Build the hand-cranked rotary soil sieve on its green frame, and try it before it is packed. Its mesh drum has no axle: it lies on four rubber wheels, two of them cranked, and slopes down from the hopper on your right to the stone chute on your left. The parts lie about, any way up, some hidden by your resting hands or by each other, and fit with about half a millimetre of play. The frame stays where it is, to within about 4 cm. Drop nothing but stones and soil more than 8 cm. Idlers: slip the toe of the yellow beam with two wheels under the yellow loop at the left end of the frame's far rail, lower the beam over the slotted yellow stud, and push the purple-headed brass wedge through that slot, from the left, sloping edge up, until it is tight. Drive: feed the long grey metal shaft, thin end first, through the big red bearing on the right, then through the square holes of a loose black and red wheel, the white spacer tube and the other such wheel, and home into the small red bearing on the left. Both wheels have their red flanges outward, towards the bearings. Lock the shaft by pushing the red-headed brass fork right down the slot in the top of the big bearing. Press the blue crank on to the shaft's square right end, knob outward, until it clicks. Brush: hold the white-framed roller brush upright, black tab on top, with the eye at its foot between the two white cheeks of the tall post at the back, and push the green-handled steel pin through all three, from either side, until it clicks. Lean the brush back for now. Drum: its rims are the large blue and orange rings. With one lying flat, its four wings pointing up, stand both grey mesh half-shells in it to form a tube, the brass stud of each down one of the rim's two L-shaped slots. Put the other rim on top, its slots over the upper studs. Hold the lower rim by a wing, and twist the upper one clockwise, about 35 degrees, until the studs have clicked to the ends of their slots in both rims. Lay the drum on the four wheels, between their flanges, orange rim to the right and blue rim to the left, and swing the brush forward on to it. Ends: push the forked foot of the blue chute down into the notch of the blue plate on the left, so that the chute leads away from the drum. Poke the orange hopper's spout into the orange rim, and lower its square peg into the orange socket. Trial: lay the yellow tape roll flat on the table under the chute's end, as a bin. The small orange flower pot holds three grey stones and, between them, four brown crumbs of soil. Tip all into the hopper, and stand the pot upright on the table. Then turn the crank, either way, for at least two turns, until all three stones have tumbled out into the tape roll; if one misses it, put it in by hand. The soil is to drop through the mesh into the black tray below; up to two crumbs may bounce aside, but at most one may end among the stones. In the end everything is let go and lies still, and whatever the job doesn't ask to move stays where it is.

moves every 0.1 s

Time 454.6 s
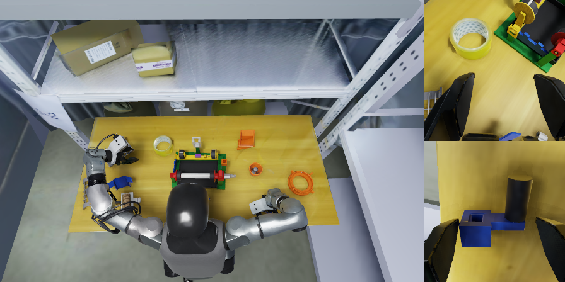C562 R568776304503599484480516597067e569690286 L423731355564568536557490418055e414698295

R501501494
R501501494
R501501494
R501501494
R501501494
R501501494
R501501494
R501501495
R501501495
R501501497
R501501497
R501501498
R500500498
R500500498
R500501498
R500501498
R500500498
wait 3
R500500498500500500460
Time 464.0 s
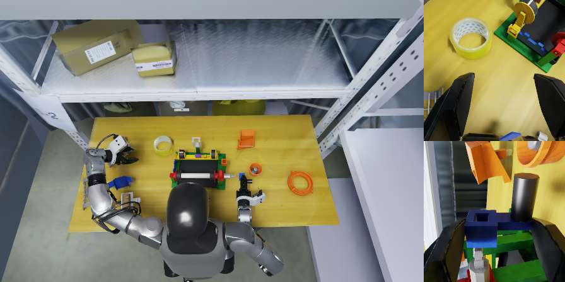C562 R539753336507527596508596473055e557731253 L423731355564568536557490418055e414698295

R499494501
R499494501
R499494501
R499493501
R499493501
R499493501
R499493501
R499493501
R499493501
R498494501
R498495501
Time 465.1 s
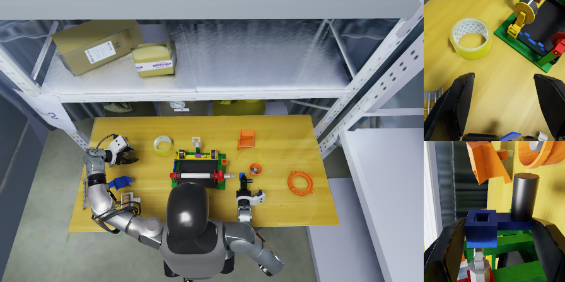C562 R540752337508526596509596473055e557731253 L423731355564568536557490418055e414698295

R498495500
R498495500
R498496500
R498496500
R499496500
R499496500
R498496500
R498496500
R499496500
R499496500
R496496501503499501490
R493497502505499501490
R491499502506498500490
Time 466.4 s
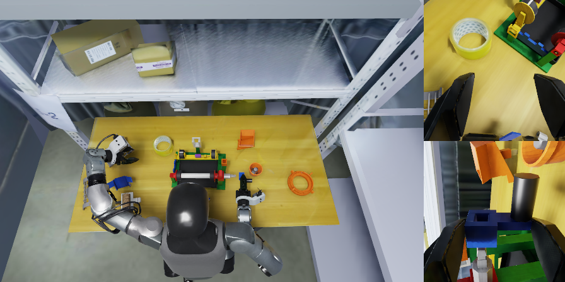C562 R539752337507523597509597476055e556731253 L423731355564568536557490418055e414698295

R492499501505498500490
R494497500504499500490e491505494
R496497500e491504494
R498496501
R500496501
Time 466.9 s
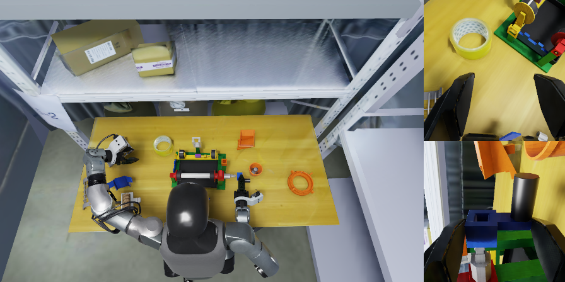C562 R537752337506520598509598480055e554733252 L423731355564568536557490418055e414698295

R499497500
R499497500
R499497500
R499497500
R499497500
R499497500
R499497500
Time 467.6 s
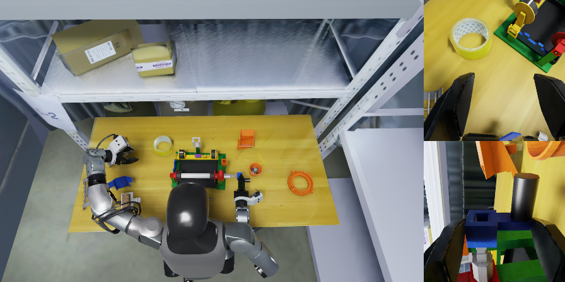C562 R537752337506519598509598480055e554733252 L423731355564568536557490418055e414698295

R500498500
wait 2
R497499501
R494499501
R492501500
R491502500501499500490
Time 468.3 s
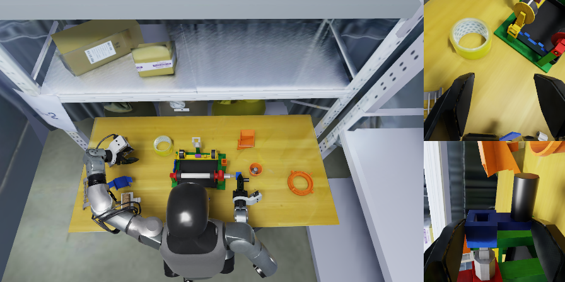C562 R535752337506519598508598481055e552734252 L423731355564568536557490418055e414698295

R494501500
R497501500e494503497
Re495502497
hold
hold
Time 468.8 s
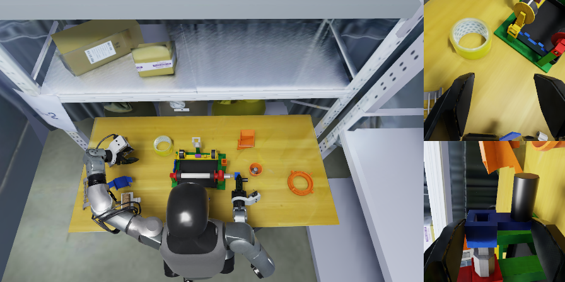C562 R534752337506518598508598482055e551735251 L423731355564568536557490418055e414698295

hold
hold
R495501500
R490501501
R487501501499499500490
R488501501
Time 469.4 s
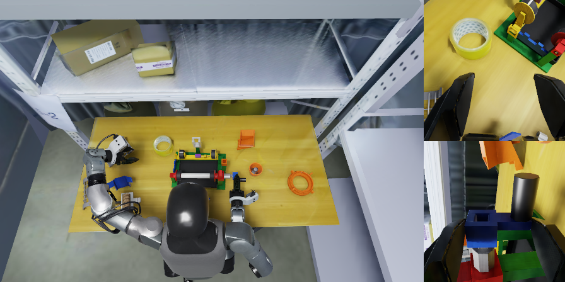C562 R532752337506518598509598481055e549737252 L423731355564568536557490418055e414698295

R490501500500498501490
R489501500
R487501500500497501490
R485501501500496501490
R484501501500495501490
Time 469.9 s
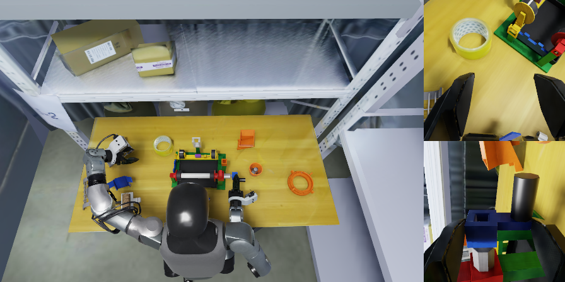C562 R531752337508518598509598482055e548737252 L423731355564568536557490418055e414698295

R485501501500495502490e494503499
R487501501499496502490e494502499
R492501500499497501490
R492500500500497500490
R491500500500497501490
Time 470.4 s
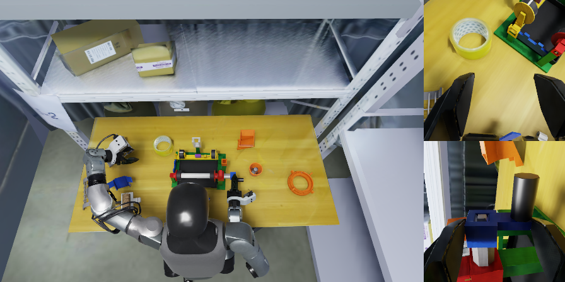C562 R530752337506518598509598481055e546738251 L423731355564568536557490418055e414698295

R491501500500497501490
R492501500500497501490
R492500500500497501490
R492500500500497501490
R492500500500497501490
R492500500500497501490
R492500500500497501490
R492500500500497501490
R490501500500497501490
R488501500500497501490
R489501500499497501490
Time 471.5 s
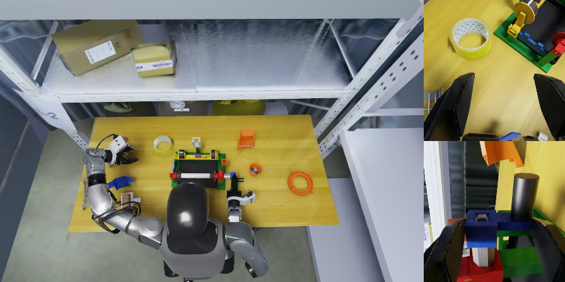C562 R530752337507518598509598482055e546738251 L423731355564568536557490418055e414698295

R489501500499496501490
R489501500499496501490
R489501501500496501490
R489501501500496501490
R489501500500496501490
R489501500500496501490
R489501500500496501490
R489501500499496501490
R489501501499495502490
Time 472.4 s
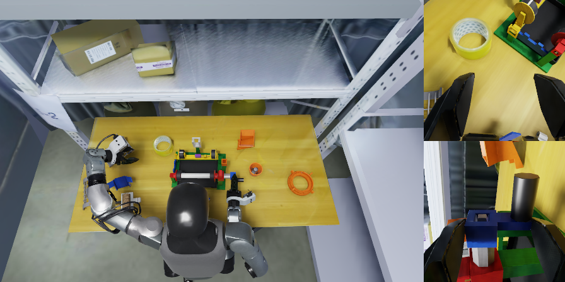C562 R530752337508518598509598482055e546739251 L423731355564568536557490418055e414698295

R489501501499495502490
R489501500499496502490
R489501500500496501490
R489501500500496501490
R492500500500497501490
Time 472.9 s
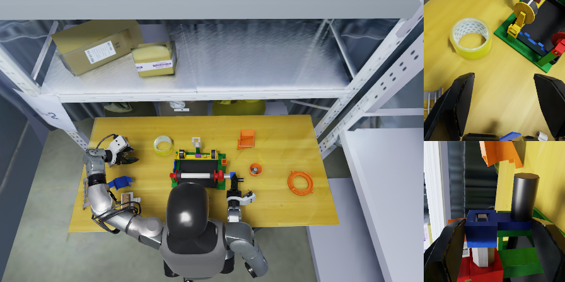C562 R530752337508518598509598481055e546739251 L423731355564568536557490418055e414698295

R495500500
R498500500500499500490
R499500500
R499500500500500500514
R499499500500500500511
R499500500500500500508
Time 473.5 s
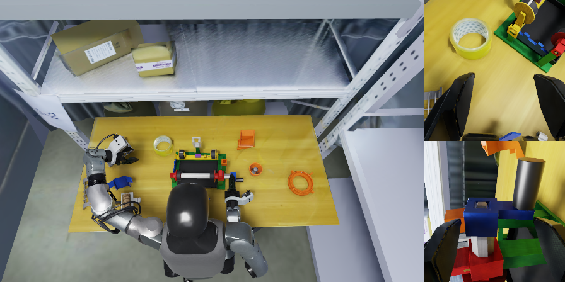C562 R527752337504518598510598481064e545739251 L423731355564568536557490418055e414698295

R508499500500503500500
R507500500500503500500
R507500500500503500500
R507500500500503500500
R507500500500503500500
R507500500500503500500
R507500500500503501500
R504501500
R502501500
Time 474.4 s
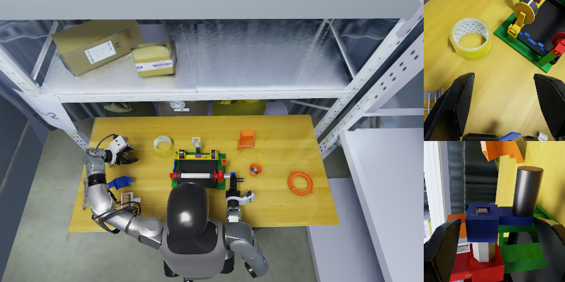C562 R528752337506518598509598482064e545738251 L423731355564568536557490418055e414698295

hold
hold
R501499490 L514497505499496501519
R501497481500502500500 L527493510499493502519
R500495476 L538490511498491502510
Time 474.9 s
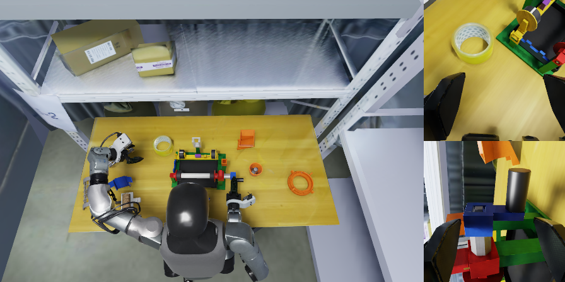C562 R529752333507519598508598480064e546736248 L429729357561569540561491422073e414697295

R498493485 L527494507498494501500
R506489492501497496500 L527494507497493502500
R516484497501495493500 L531492511498491502500
R523481497500495491500 L539490511498490503500
R516486499500497495500 L526494506498492502500
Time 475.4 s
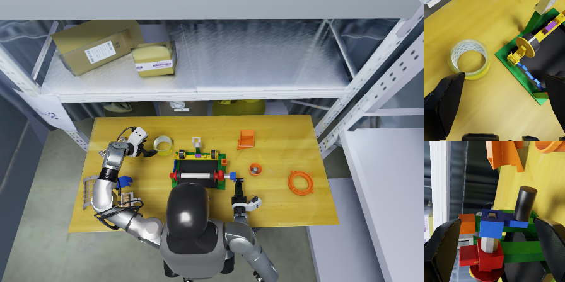C562 R534747330504518598518597482064e553729245 L442726362553572545571492430073e417694299

R519484501500496494500 L527494505498491502500
R526480503500494491500 L531493507498489503500
R530478504500493489500 L538492507497488503500
R532475506502493487500e517465498 L532497500497487503500
R534473507504494485500e499482488 L529502493496486503500
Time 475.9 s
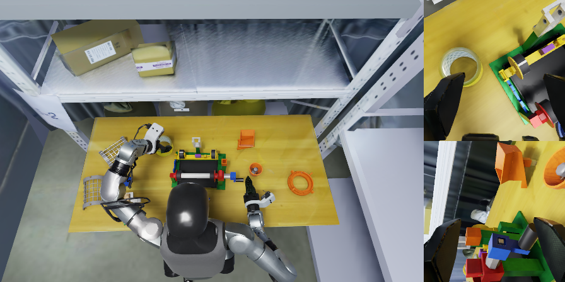C562 R545740331497518598534593484064e562716246 L455725366539577551584494445073e421694305

R528478506504495487500 L522502491497490502500e508510510
R527479506504494485500 L515497489501498497500e498511500
R528480506504492483500 L505491490507502494500
R533479505503490482500 L505485501509498488500
R534479505501488482500 L511482512509494484500
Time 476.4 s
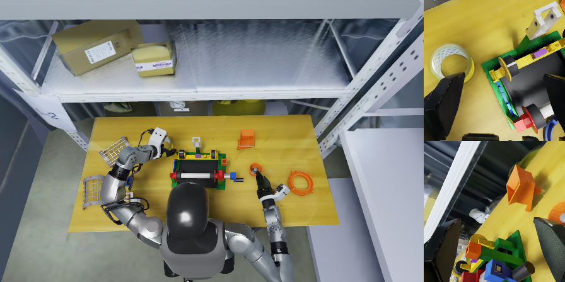C562 R556730335487512598556583498064e560717244 L459725363540572556587489451073e419699304

R534480504495488483500 L511483517509490483500
R534481503491489483500 L508485516509489484500
R531484502492490482500 L502492503515492493500
R528487502494491481500e519476518 L494497492520492503500
R522490503497491481500 L493504483523494510500
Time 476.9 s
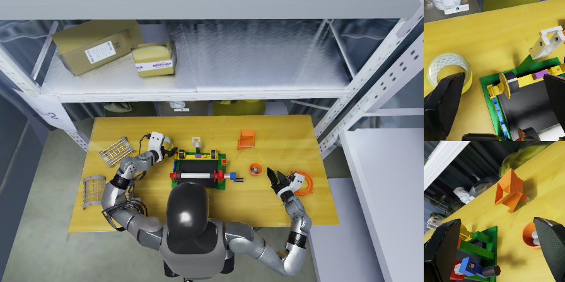C562 R567725337472526592576565504064e567715253 L459729363537560571592487463073e416710299

R517491505500491482500 L496503482523495510500
R512494505501490482500 L494503482524495511500e489521470
R508497506501490482500 L494503483524495511500e492523471
R503501506501490481500 L491501484519491509500
R500503507501490481500 L488499485513486507500
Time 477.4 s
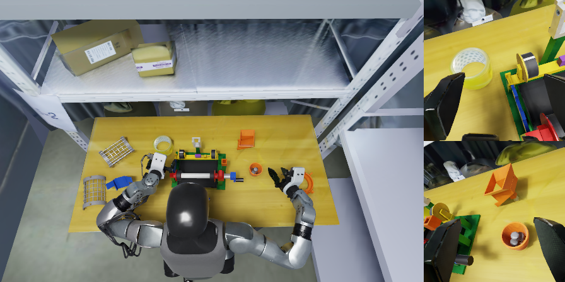C562 R568726339465536586589542519064e570709258 L455736354519546587596511473073e412719285

R495506508501489481500 L489505481504484505500
R491507508501488480500 L490513476498484504500
R489510508501488480500 L488519473493495502500
R487511508501488480500e502502508 L485521473491506499500
R485512508501488481500e501503508 L479512480493514496500
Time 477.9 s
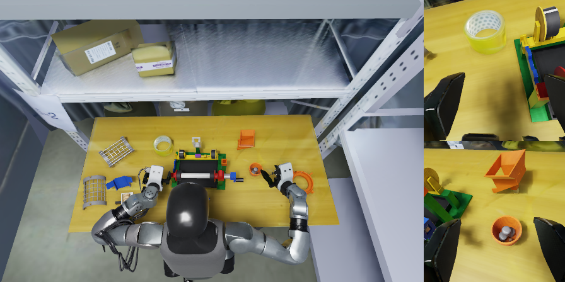C562 R562732342459546579591517537064e571708261 L448746341509556582598512481073e410718275

R484514507501489481500 L479500488497518492500
R491509505501493487500 L478495494500514494500
R498500505502497493500 L477494496501509497500
R503495504502500497500 L481503492499498503500
R504493504 L483512488497488508500
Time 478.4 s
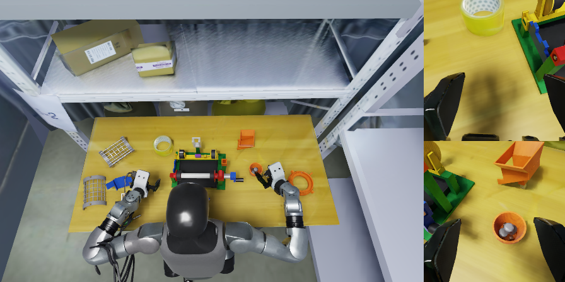C562 R557737342458552574589506546064e571709263 L438749336520560578596505472073e410713261

R504493504 L488516486496483510500
R505493504 L491520482494482509500
R505493504502502499500 L486522478492483507500
R505493504502502499500 L482525473490485505500
R505492504502502499500 L477521470490489502500
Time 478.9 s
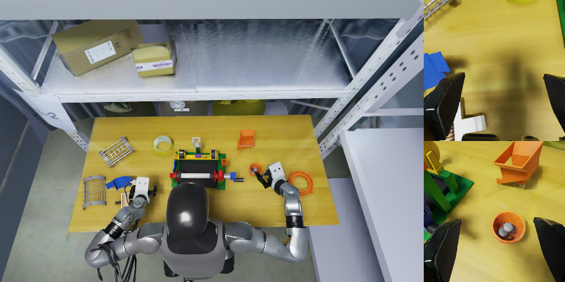C562 R558737342459552574589505545064e571709263 L431757328493568573599514497073e411715258

R504492503 L475516469490492500500
R504492503 L472510472492494500500
R504492504503501499500 L481504484496497500500
R505492504503501499500 L480504483495496501500
R505492504503501499500 L477506478493495501500
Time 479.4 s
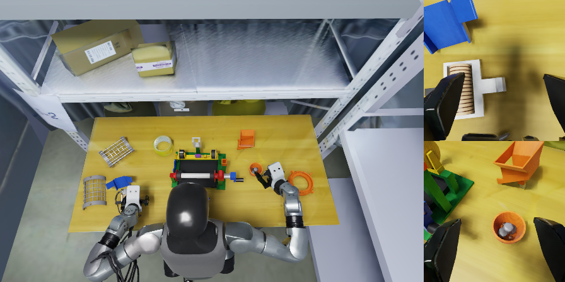C562 R557737342459553574589505546064e571708263 L422762317488576564599512505073e414712248

R505493504 L474508474491493500500
R505493504 L480505482494495500500
R505493503 L484506485495496500500
R505493503 L487508485494496500500
R505493503 L487509485493495501500
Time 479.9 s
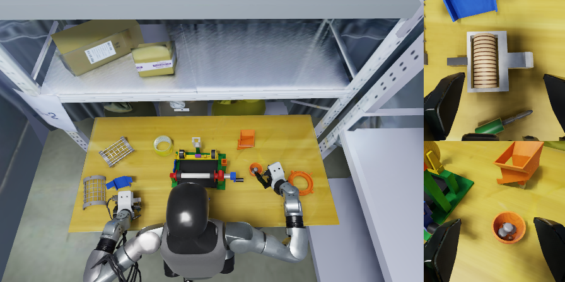C562 R557737342459552574589505546064e571708263 L414764310484581556599511512073e416709244

R505493504 L489508486494496501500
R505492504 L492508487495497500500
R505493503 L493506489495497500500
R505493503 L493506490496498500500
R505493503 L494506489495498500500
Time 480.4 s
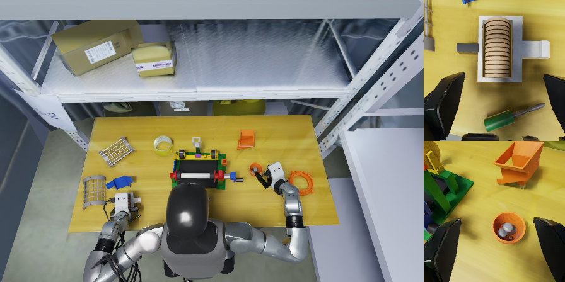C562 R557737342459552575589505546064e571708263 L411766307482584551598511516073e416709244

R505493503 L494505490496498500500
R505493504 L494505490496498500500
R505493503 L497504492497499500500
R505493503 L498503493
R505493503 L499502494
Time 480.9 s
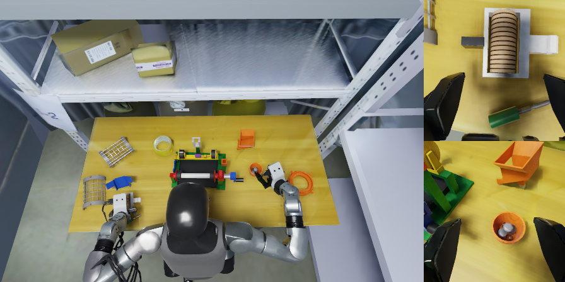C562 R558737342459552575589505546064e571708263 L410767306482585549598511517073e416708244

R505493504 L499502494
R505493504 L499502494
R504493503 L499502494
R504494503 L499502494
R503493503 L500502494
R503494503 L499502495
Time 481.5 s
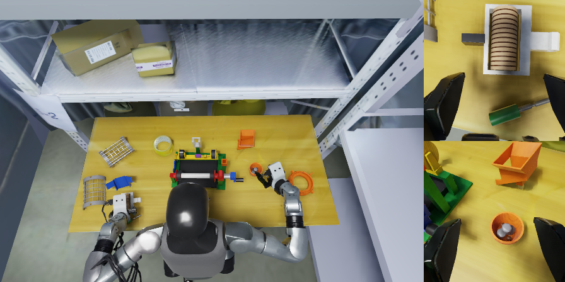C562 R558737343459552575589504545064e571708263 L410768305482586548598511517073e416708243

R503494502 L500501497
R503494502 L500501497
R503494503 L500501497
R503494503 L500501497
R503494503 L500501497
R503495502 L500501497
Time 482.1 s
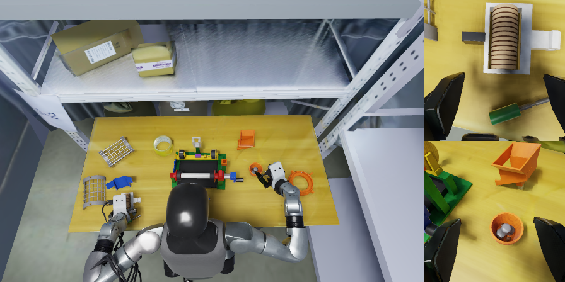C562 R558736343459552575589504545064e571708263 L410768305482586548598511517073e416708243

R503495502
R503495502
R503495502
R503495502
R502496502
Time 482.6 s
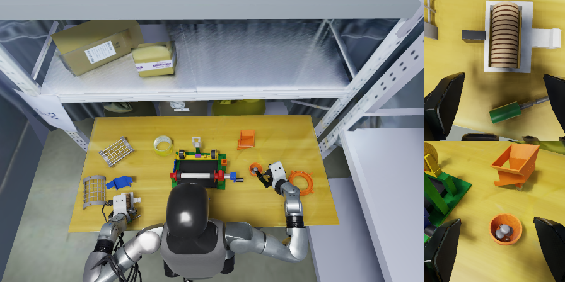C562 R558736343460551576589504545064e571708263 L410768304481586548598512517073e416708243

R501497502
R501498501
R501498501
L499507504
L499512507
L497515508
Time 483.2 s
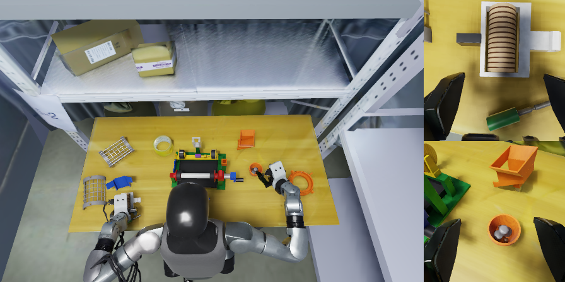C562 R559735343460551576589503545064e571708263 L410770306482586548598511517073e416710245

L497510504
L497508503
L498507504
L498508506
L498508505
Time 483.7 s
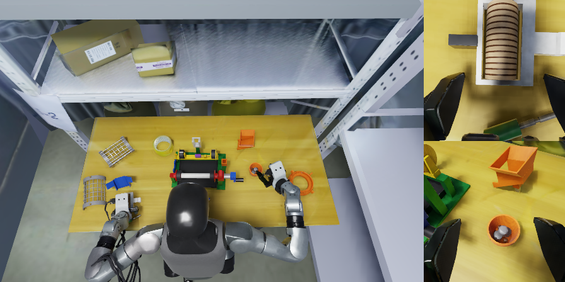C562 R559735343460551576589503545064e571708263 L410774307482586548598511517073e415713247

L498507505
L497507505
L498505504
L498502502
L499500502
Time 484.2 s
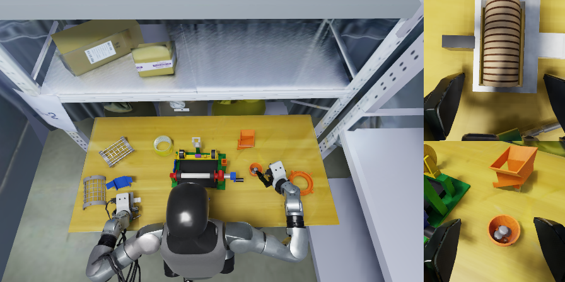C562 R559735343460551576589503545064e571708263 L409777308482586547598511517073e414714248

L499499502
L499499502
L499499502
L499499502
L499499502
L499499502
L499499502
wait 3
L500499501500500500460
L500500501500500500460
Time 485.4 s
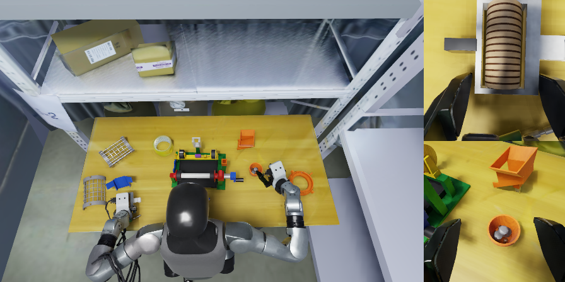C562 R559735343460551576589503545064e571708263 L409777309482586547598512517056e414714248

L500500501500500500460
L500500500500500500460
L500500499499500500460
L500500500499500500460
hold
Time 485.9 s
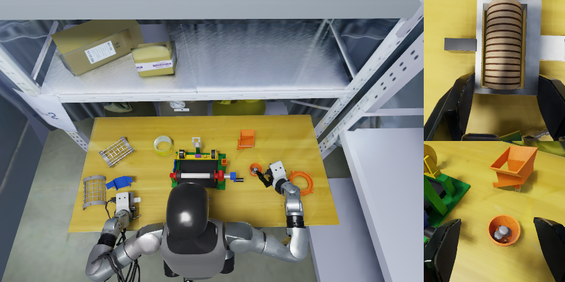C562 R559735343460551576589503545064e571708263 L409777309482586547598512516053e414714249

hold
hold
hold
R487496503504494498500 L500485499
R474492507508488495500 L500470499
R477495506507490495500 L502474502
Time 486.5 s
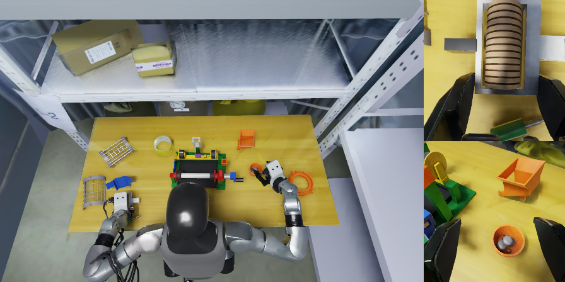C562 R554733345455547576586499551064e571709264 L408771308481587545598513517053e414711247

R476496505507489494500 L511475505509503496490
R472494506509487493500 L518475503516505493490
R464492507512485491500 L522474504521507493490
R462493506513485490500 L522474511523509494490
R460495505513485490500 L522478512522510495490
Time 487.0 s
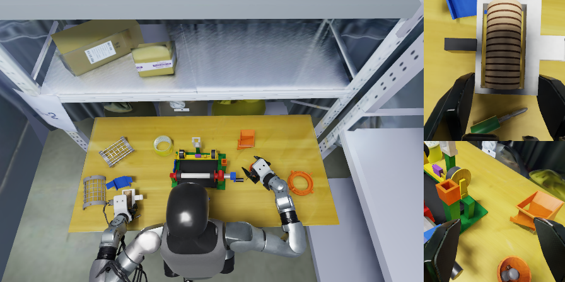C562 R540729347445540573573480565064e571710267 L416762309493575566599499512053e421711237

R459495504513485490500 L522480510522510495490
R458497501512485490500 L523483508521510496490
R457499498512485489500 L524484508521510496490
R470502497508490493500e499507509 L518489505514507498490
R470504495507490493500e498508508 L517489506514508499490
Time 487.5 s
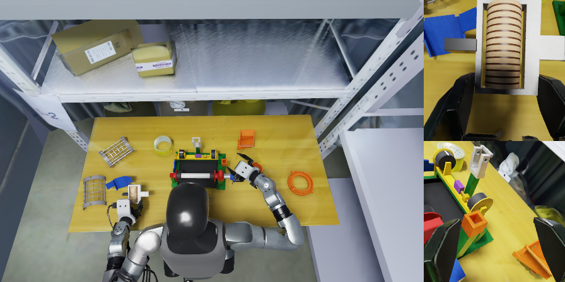C562 R524726348436534568555459573064e571711273 L423755313504553585600493499053e430716231

R466505494508489492500 L519488506516509499490
R470505494506491492500 L516490505514507499490
R470508490505491492500 L517491505513507500490
R466510487505489491500 L519490506514508501490
R467509487505489492500 L518490505513507501490
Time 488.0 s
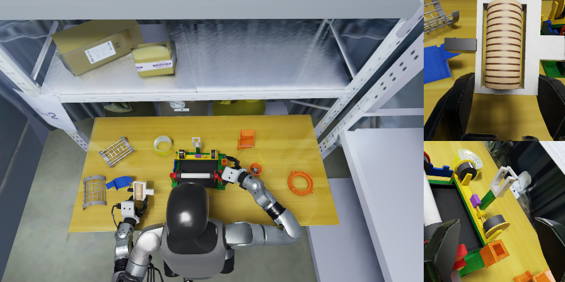C562 R510727344429535562539446575064e570713278 L429751316513534593599495488053e435721230

R467512484504489492500 L518490504513508501490
R466514482503489492500 L520490505513509502490
R464514481503488492500 L519490505513508502490
R477511486501492495500 L523488506515510504490
R490508492499497498500 L527486508517512505490
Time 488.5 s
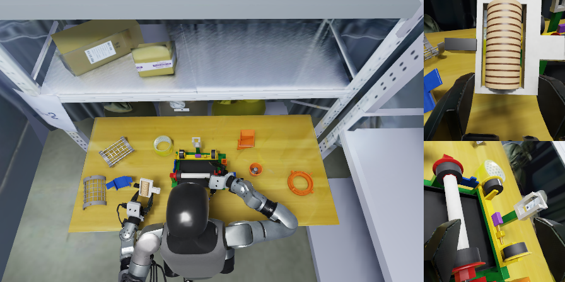C562 R498731338425539553522439576064e569714283 L437747320523515596597505476053e438726232

R497504496 L530485509517514508490
R497502498 L531486509515514510490
R497502497 L531487509513514512490
R497501498 L532487509512515514490
R497500498 L531488508511515515490
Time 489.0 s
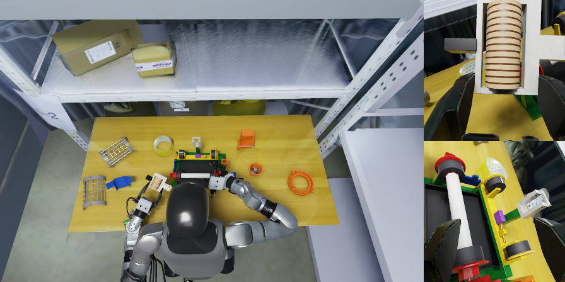C562 R499732338425540553522440576064e569714283 L448741325541503591587529460053e436733238

R497500498 L531488509510515515490
R497500498 L531488509507515516490
R497500498 L530490509505515517490
R497500498e501495502 L528491508503515517490
R497500498e501494502 L527492508501514517490
